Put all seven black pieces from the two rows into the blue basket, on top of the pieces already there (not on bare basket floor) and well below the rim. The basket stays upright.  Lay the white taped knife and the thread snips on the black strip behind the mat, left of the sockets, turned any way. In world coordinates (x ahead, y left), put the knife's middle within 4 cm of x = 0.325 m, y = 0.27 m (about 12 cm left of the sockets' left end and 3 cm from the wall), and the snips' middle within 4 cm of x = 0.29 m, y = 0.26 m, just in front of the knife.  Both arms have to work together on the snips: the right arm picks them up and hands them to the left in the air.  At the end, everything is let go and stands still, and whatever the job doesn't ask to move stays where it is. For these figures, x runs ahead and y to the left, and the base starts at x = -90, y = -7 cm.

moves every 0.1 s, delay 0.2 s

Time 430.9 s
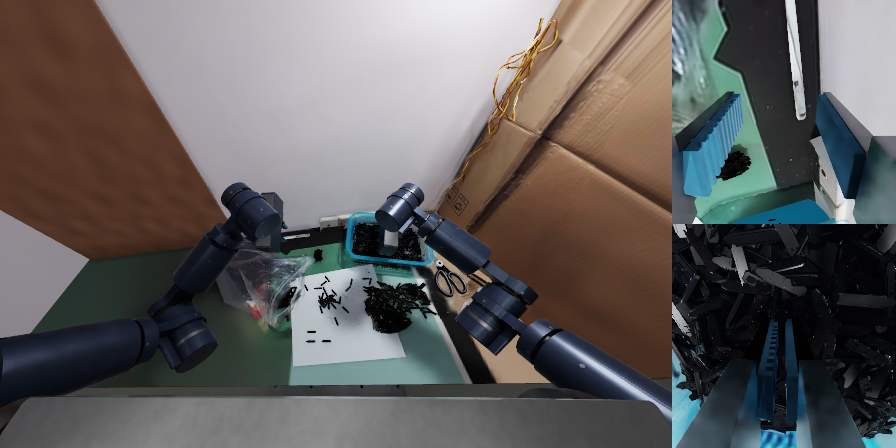C553 R539667358495597523480521404005e584607285 L455654358509593537502463593040e414618282 E500551

hold
R499500500500500500514
R500500500500500500512
R500500500501500500505
hold
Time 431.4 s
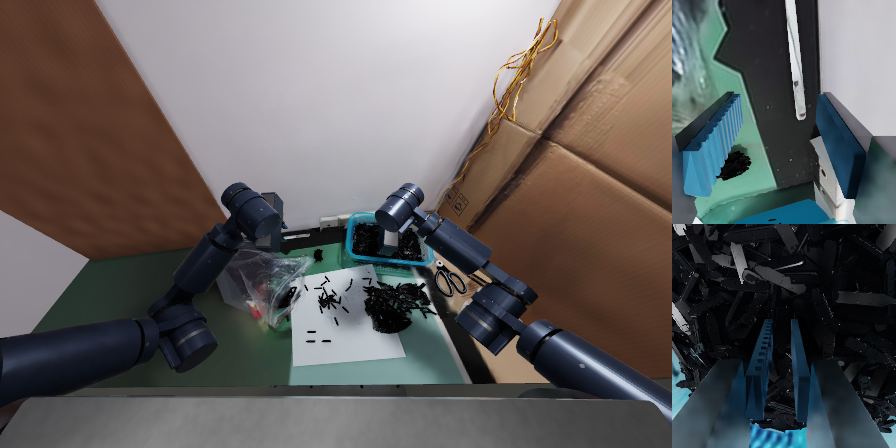C553 R539667358495597523481521404017e584607285 L455654358509593537502463593040e414618282 E500551

hold
hold
R493480488497498499500
R487460476494496498500
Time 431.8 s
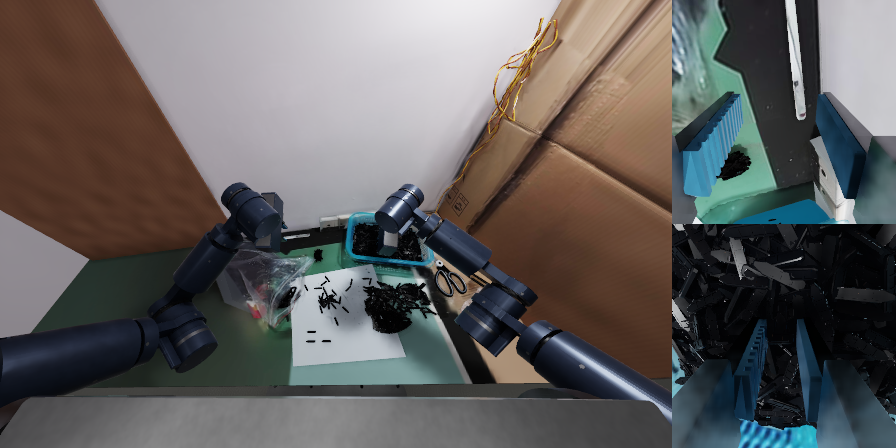C553 R539667358495597524481522404016e583606285 L455654358509593537502463593040e414618282 E500551

R482457471494496498500
R481460467494496498500
R488478480497497499500
R497495496
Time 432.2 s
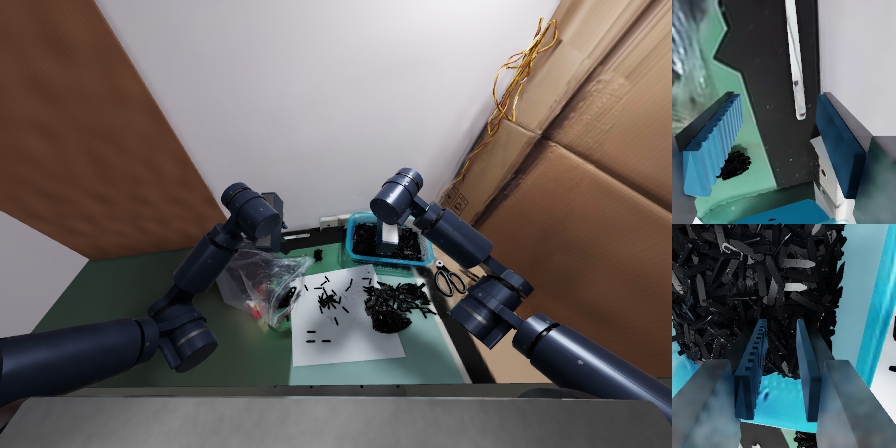C553 R534653348497599516486515402016e580602287 L455654358509593537502463593040e414618282 E500551

hold
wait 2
R495501496e499501499
R482505487e495501497
R467511474500498500500e490502494
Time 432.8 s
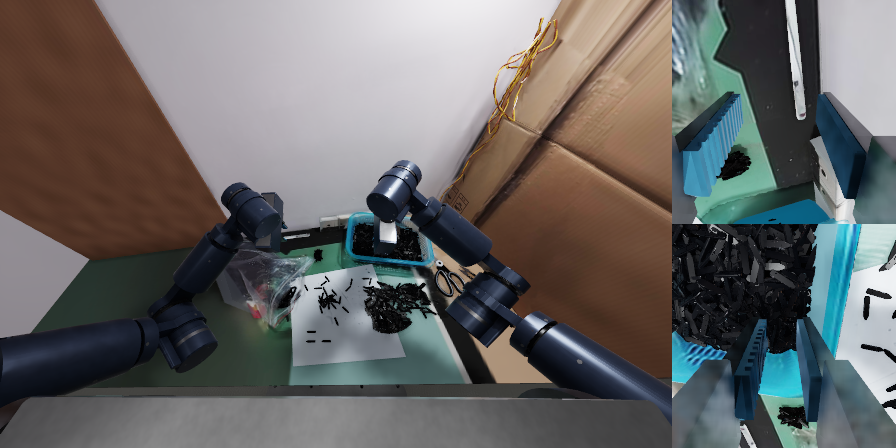C553 R531649345497599515488514402016e576601287 L455654358509593537502463593040e414618282 E500551

R455516459499497500500e486504491
R448521444498496500500e483504489
R448526431496495500500e482504487
R453529422495496499500e481504486
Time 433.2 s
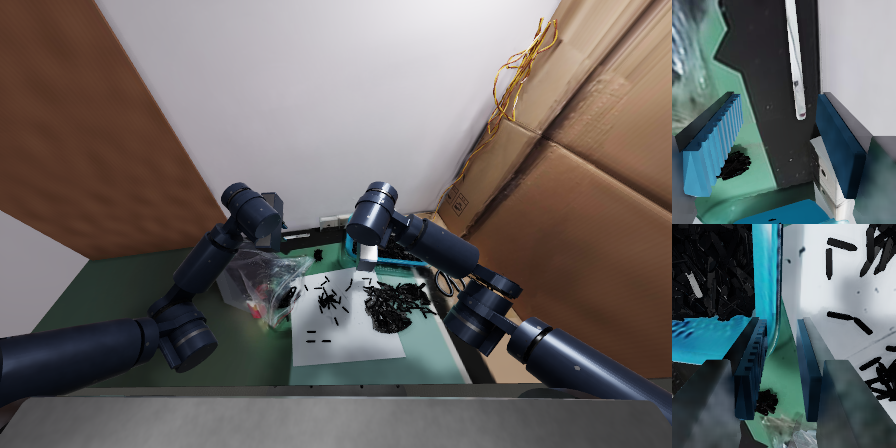C553 R512655328497599513490513401016e571602284 L455654358509593537502463593040e414618282 E500551

R462530418494496498500e481504485
R472529419494496498500e482504485
R482525429495497497500e485504487
R491519446496498497500e488502489
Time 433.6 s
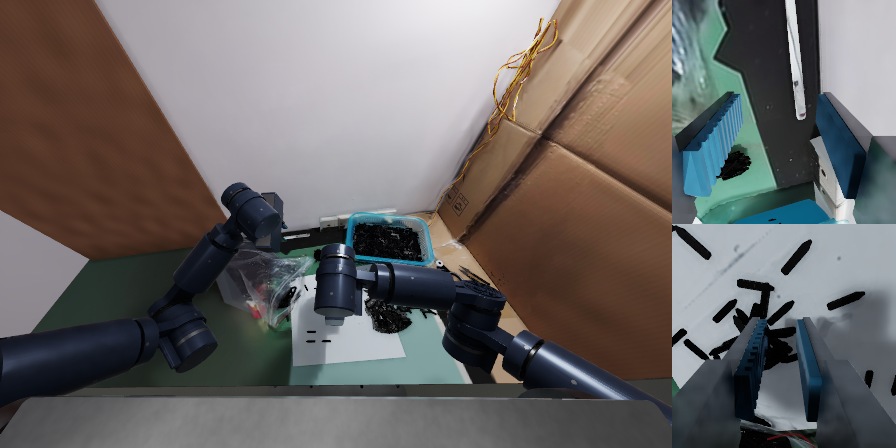C553 R494668294498600505496505400016e564603279 L455654358509593537502463593040e414618282 E500551

R496510467497499499500e494501494
R499503488e498500498
hold
hold
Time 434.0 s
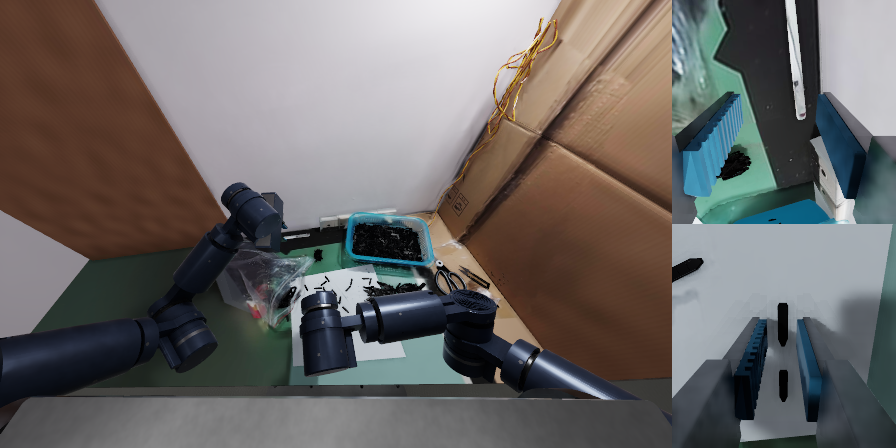C553 R491673279500600501498501400016e560604276 L455654358509593537502463593040e414618282 E500551

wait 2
R500505500
R501509501
R501508501
R501505500
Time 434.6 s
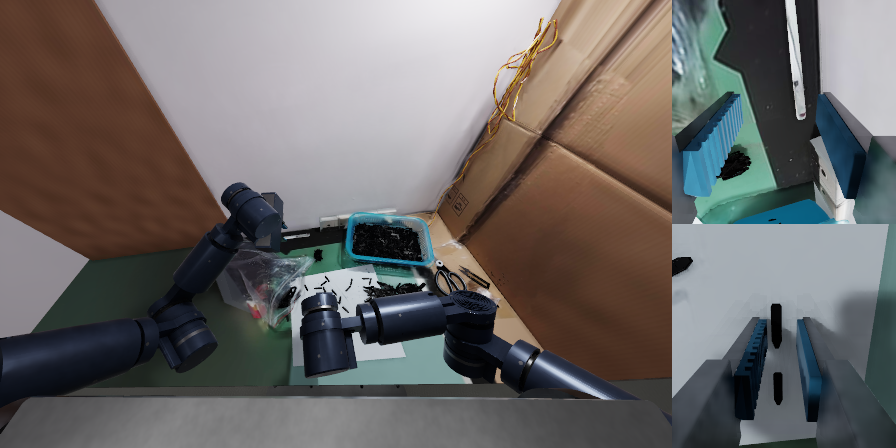C553 R491675278500600500498500400016e560604276 L455654358509593537502463593040e414618282 E500551

hold
hold
R500500500500500500484
R500500500500500500484
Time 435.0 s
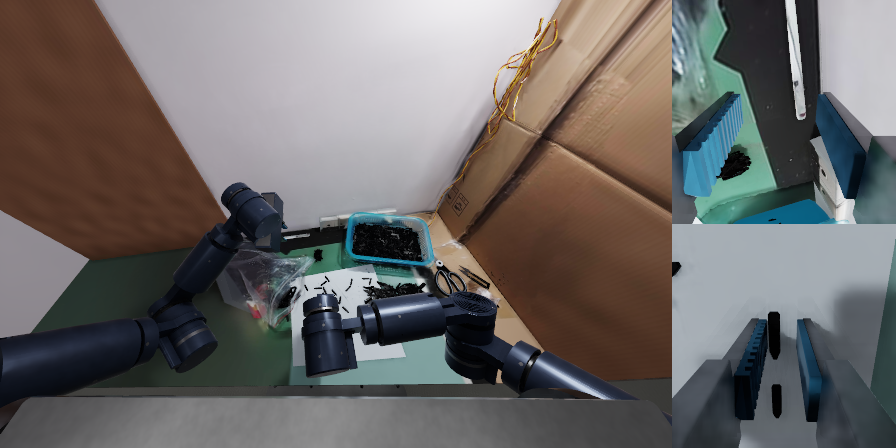C553 R491677278500600500497500400016e560605275 L455654358509593537502463593040e414618282 E500551

hold
hold
hold
R507484512502501500496
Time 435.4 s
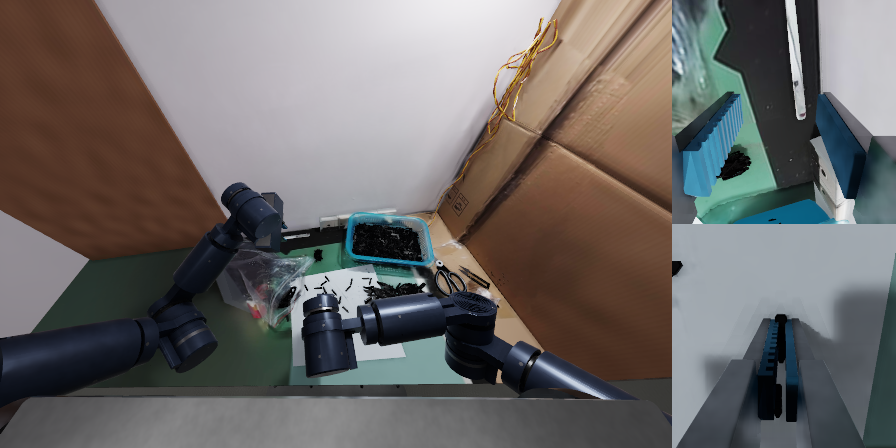C553 R491677278500600500497500400004e561605276 L455654358509593537502463593040e414618282 E500551

R513469523503502500496
R518470531503502501496e517487522
R520474535503502501496e521489521
R521474537503502501496
R521475536503502501496
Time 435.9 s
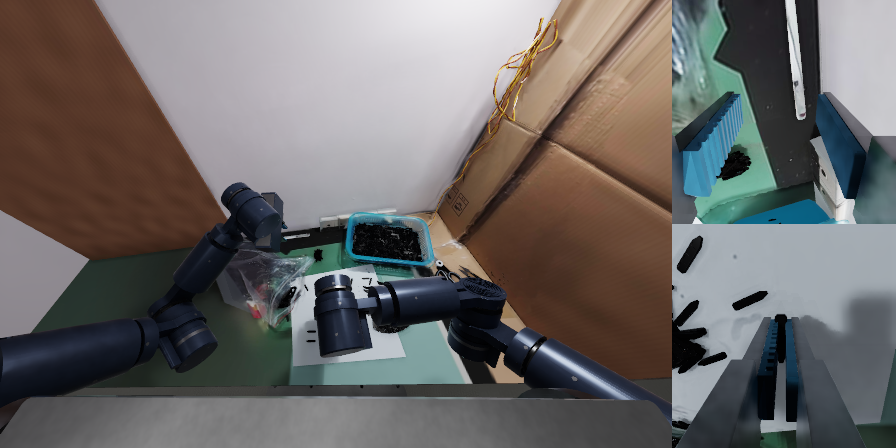C553 R497666288499600504495504400004e566601282 L455654358509593537502463593040e414618282 E500551

R521475536503503501496
R521475535503503501496
R521475535503502501496e514498506
R521475536504502501496e511500504
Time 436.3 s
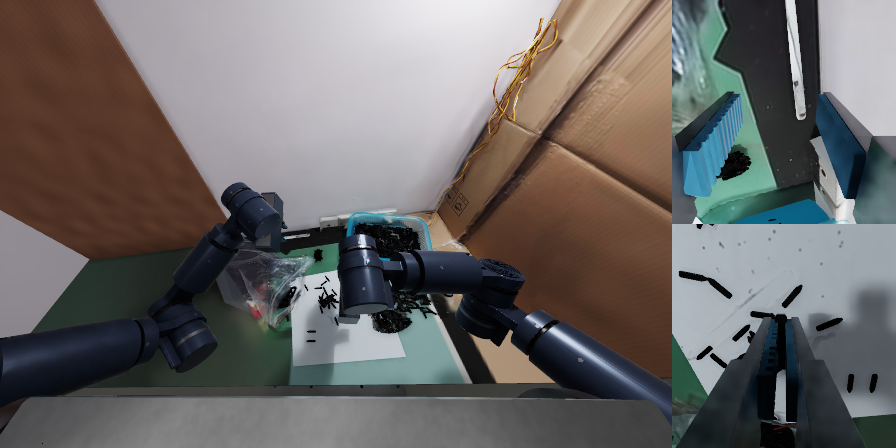C553 R508654305498600509491509401004e575597289 L455654358509593537502463593040e414618282 E500551

R521476535503503501496
R521475535503502501496
R512485520
R502496505e497504497
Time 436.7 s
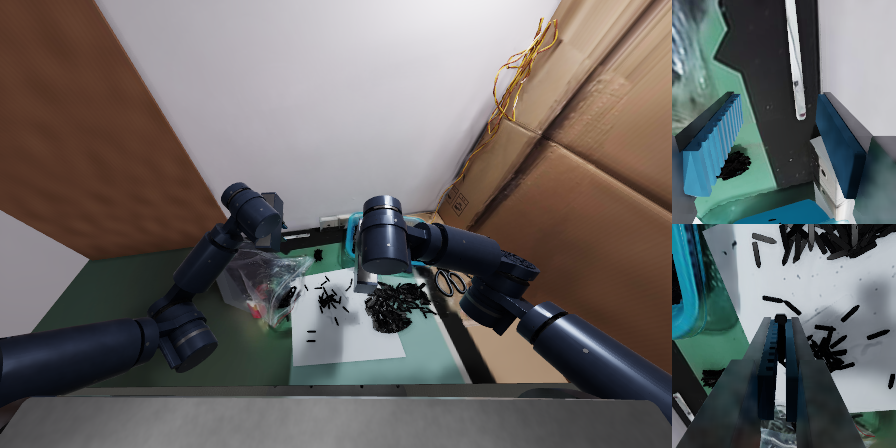C553 R516644319497599513488513402004e580595292 L455654358509593537502463593040e414618282 E500552

Re496507496
hold
hold
hold
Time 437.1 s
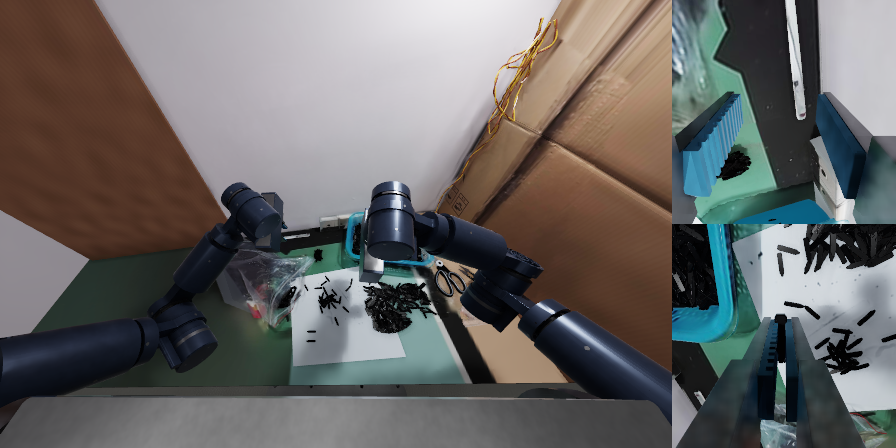C553 R518641322497599514488514402004e581594292 L455654358509593537502463593040e414618282 E500552

R500502506500501501496e501503499
R499506521501502504496e502509496
R502513539503503506496e503516492
R510522551504504506496e504521489
R523532554504504504496e504524486
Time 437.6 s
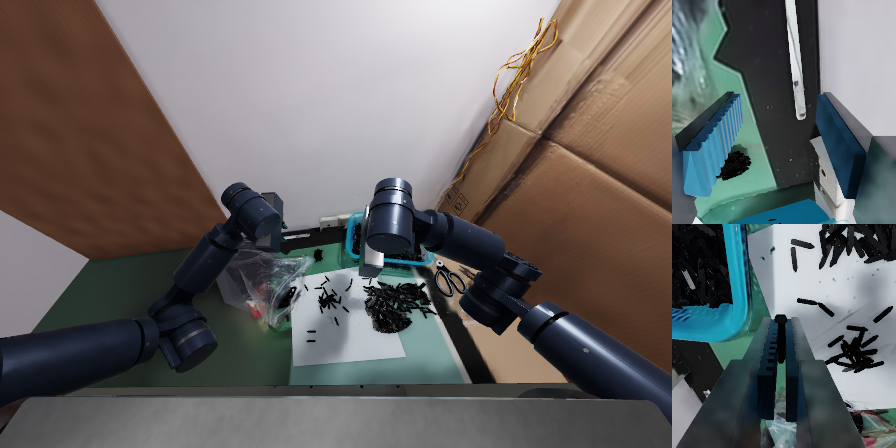C553 R518643329493598516486515402004e582597291 L455654358509593537502463593040e414618282 E500551

R535541549504504500496e504524485
R540544538503503497496e503521485
R537540525502501496496e502517487
R524526511501500497496e501511492
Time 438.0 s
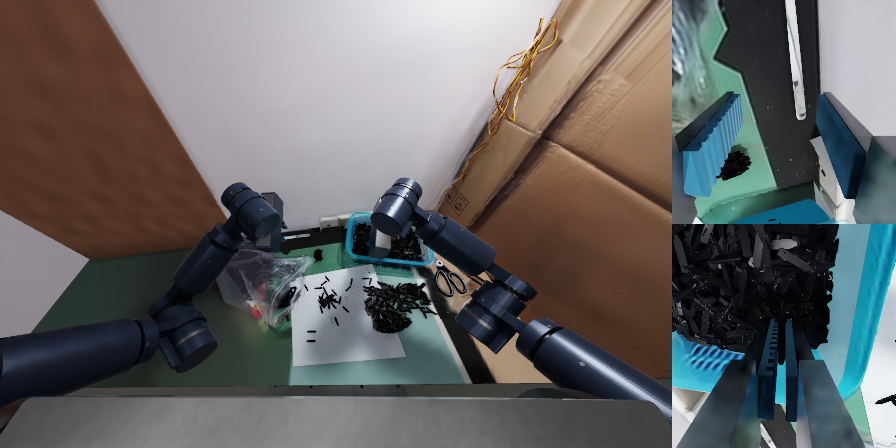C553 R530658350491597522481520404004e583606286 L455654358509593537502463593040e414618282 E500551

R510510503e500503497
R502502501
hold
hold
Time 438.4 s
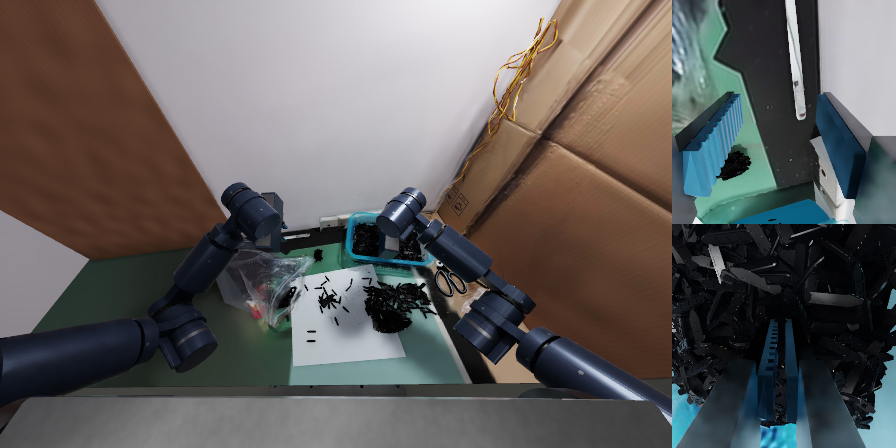C553 R539667355494597524481522404004e584610282 L455654358509593537502463593040e414618282 E500551

hold
R500499500500500500514
R500500500500500500512
R500500500500500500505
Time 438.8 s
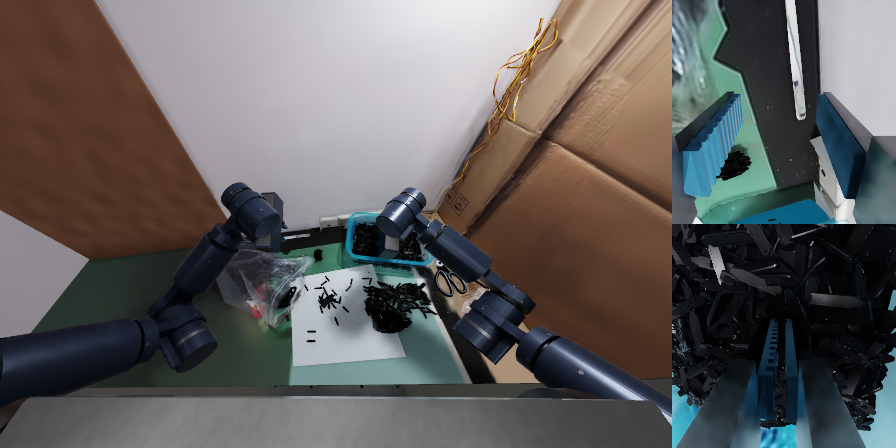C553 R539667355494597524481522404008e584610282 L455654358509593537502463593040e414618282 E500551

hold
hold
hold
R491480489497499499500
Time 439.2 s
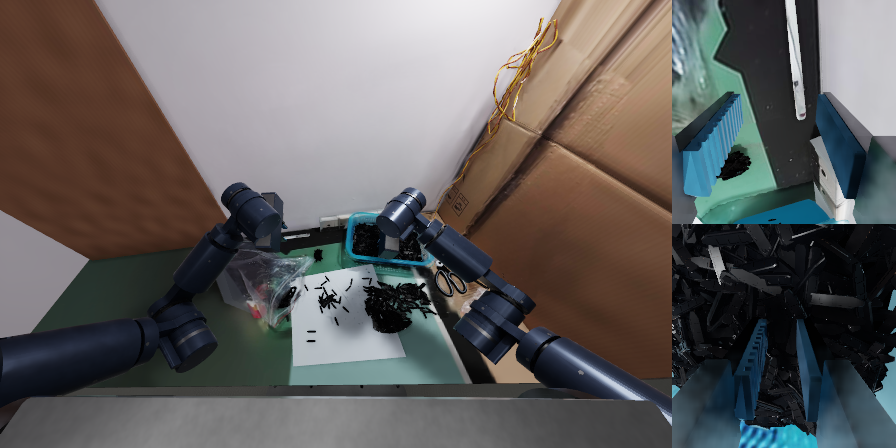C553 R539667355494597524481522404016e583610283 L455654358509593537502463593040e414618282 E500551

R483460478494497498500
R477456473494496498500
R475460470495496498500
R486478483497497499500
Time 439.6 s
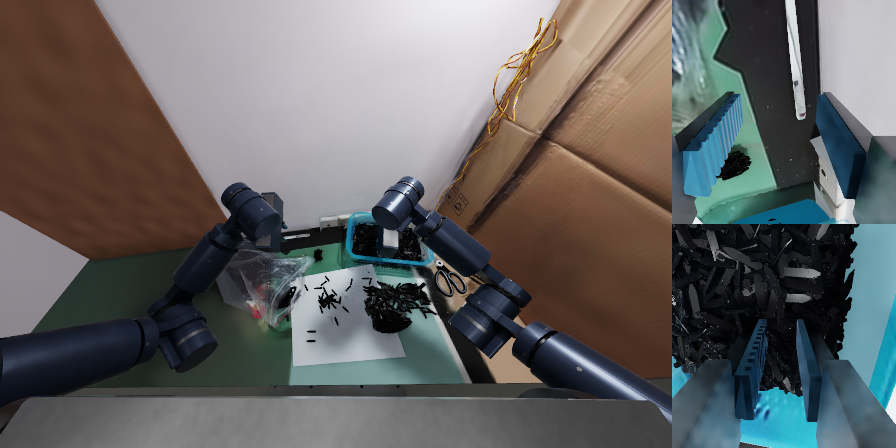C553 R535657349496598518485517403016e580606285 L455654358509593537502463593040e414618282 E500551

R496495496
hold
hold
hold
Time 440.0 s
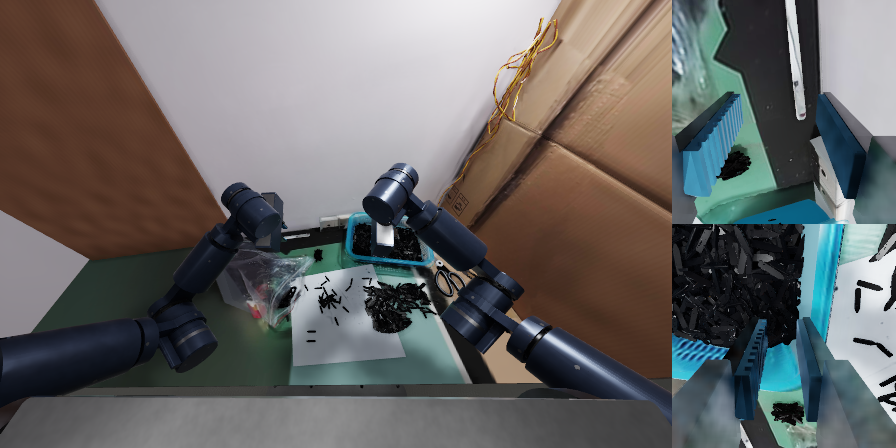C553 R529649343497599514488513402016e574602286 L455654358509593537502463593040e414618282 E500552

R496501498e499500499
R483504491500499501500e495500498
R467509481500498501500e491500495
R454513470500496501500e487499493
R447518458499495502500e484500491
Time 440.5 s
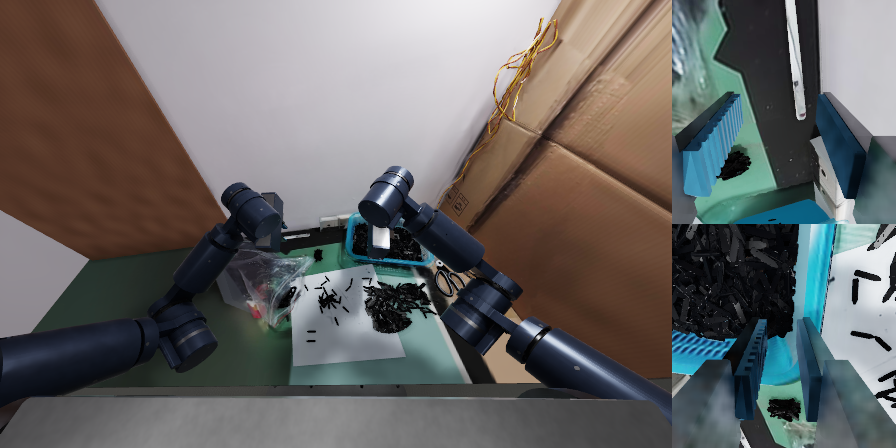C553 R524650341496599514488514402016e573602285 L455654358509593537502463593040e414618282 E500552

R445522448497496502500e483500489
R446525440496496502500e481499488
R451527434496496502500e481500487
R459527432495497500500e481499487
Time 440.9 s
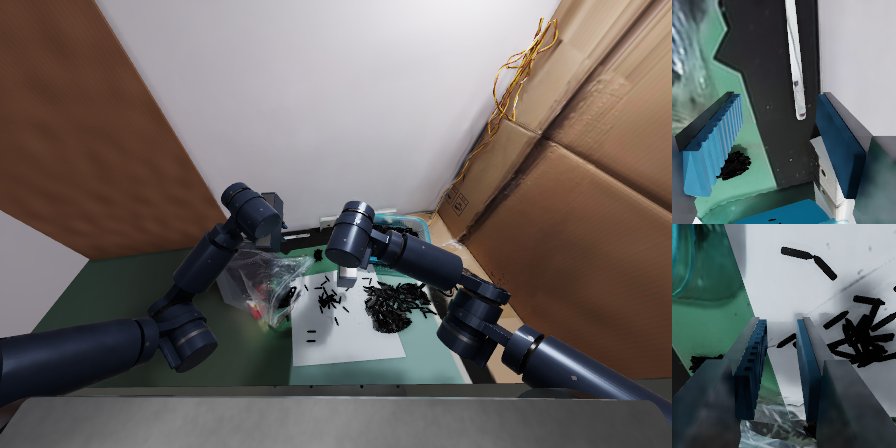C553 R500658322492599512493511401016e566601282 L455654358509593537502463593040e414618282 E500551

R468525436494498500500e482498487
R478522445495499500500e486500489
R486517458496499499500e489499491
R493510475e493499495
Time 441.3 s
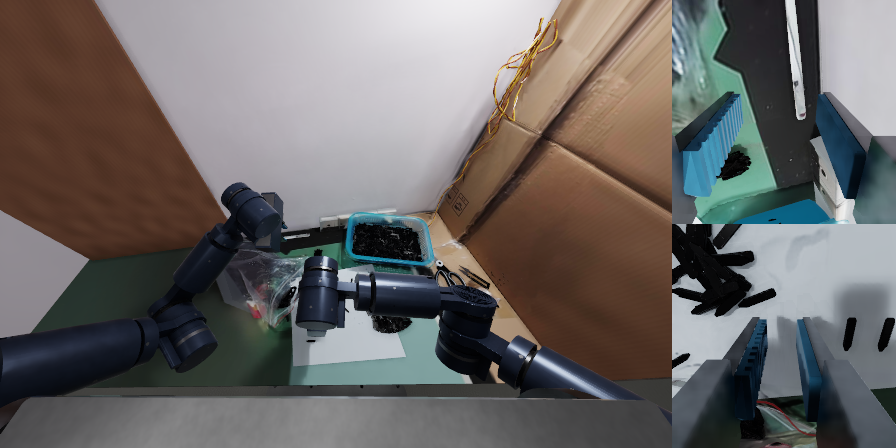C553 R483671292491600503496503400016e558601277 L455654358509593537502463593040e414618282 E500551

R497503491e498500498
hold
hold
hold
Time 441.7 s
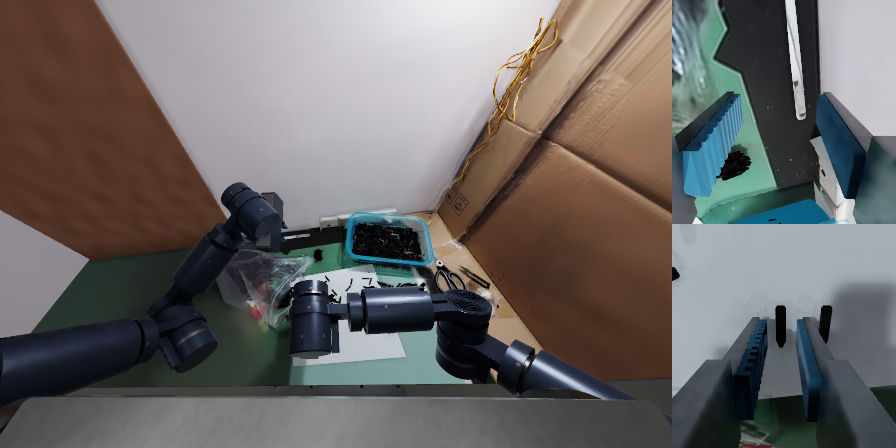C553 R480674285492600501497501400016e555601275 L455654358509593537502463593040e414618282 E500551

hold
R500504500
R499509500
R499507500
R500504499
R500502500
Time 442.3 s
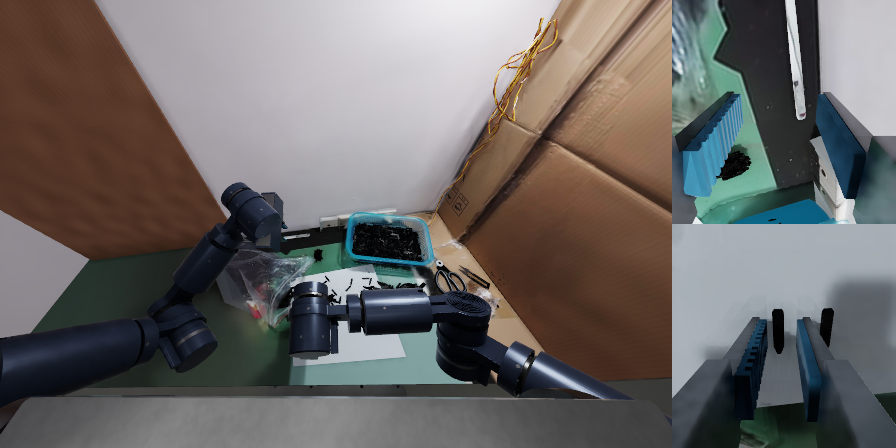C553 R480676285492600501497500400016e555602274 L455654358509593537502463593040e414618282 E500551

Re500496504
R500500500500500500484e500496504
R500500500500500500484
hold
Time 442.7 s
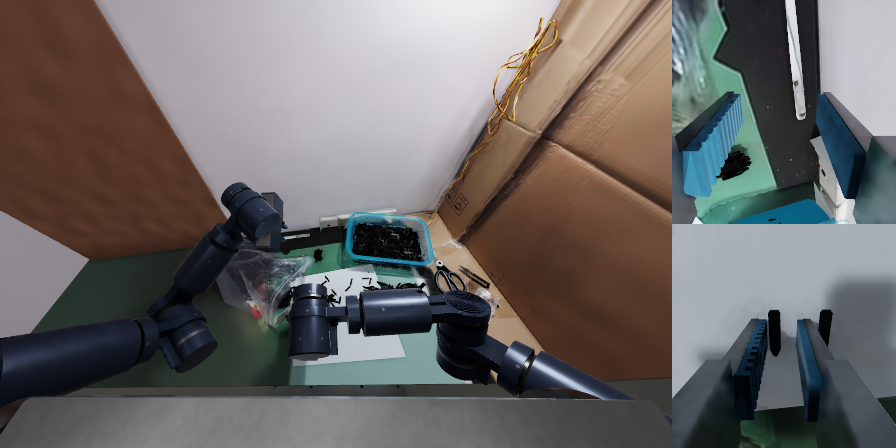C553 R479676284492600501498500400010e555601274 L455654358509593537502463593040e414618282 E500551

hold
hold
R510484512501501500496
R520467523503502500496
R525467530503502500496
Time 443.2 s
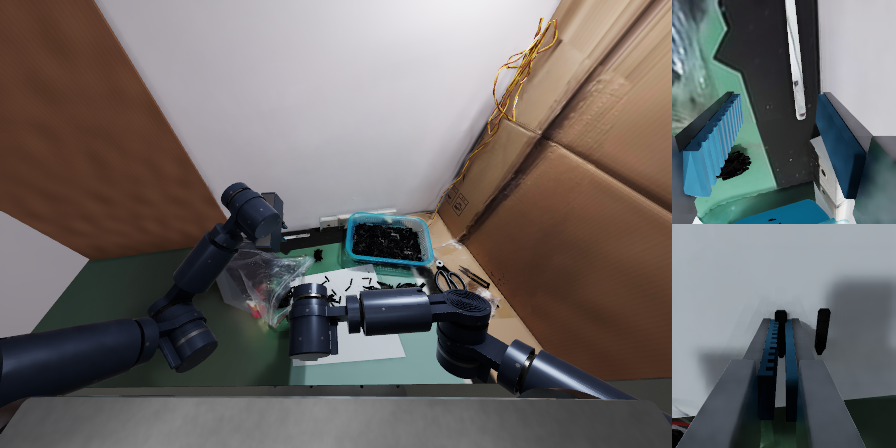C553 R481674286492600500497500400004e557600277 L455654358509593537502463593040e414618282 E500552

R528472534503502500496
R530473535503503500496
R530473534503502500496
R530473534503502499496
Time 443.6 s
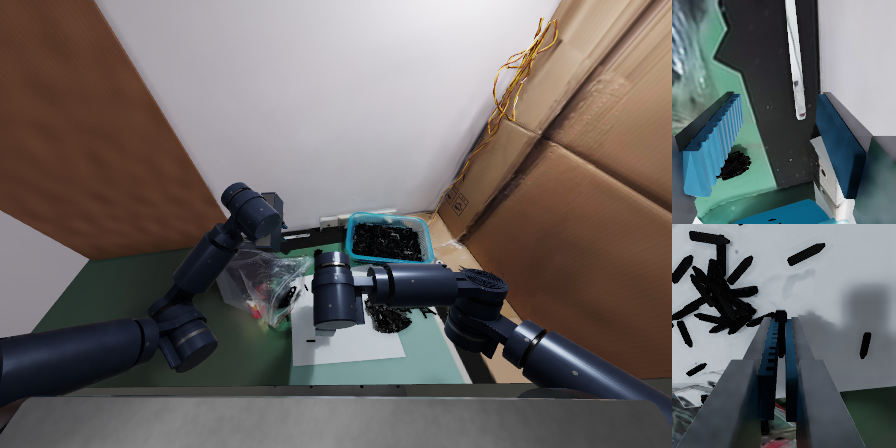C553 R492662298492599506493505400004e566597284 L455654358509593537502463593040e414618282 E500552

R530473534503503500496e518498509
R529472534503502500496e517501506
R529473534503502500496
R529473534503503500496
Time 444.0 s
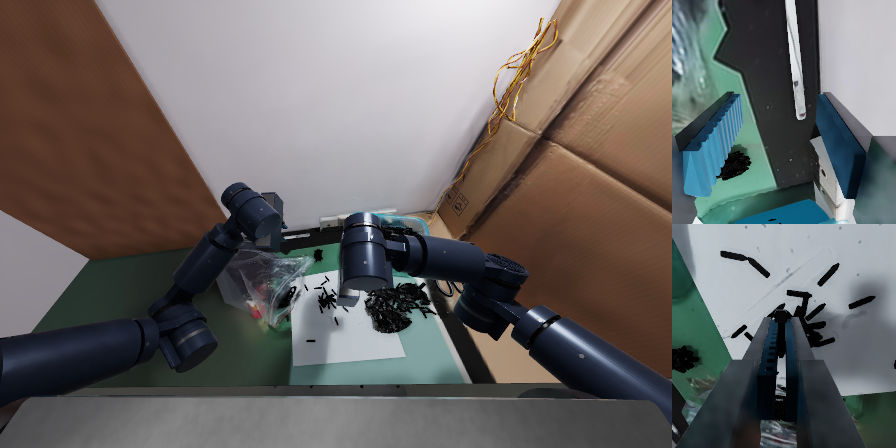C553 R506649313493599510490509401005e576594291 L455654358509593537503463593040e414618282 E500552

R530473534503503500496
R516484519e504501501
R504496504e495507496
R499501498
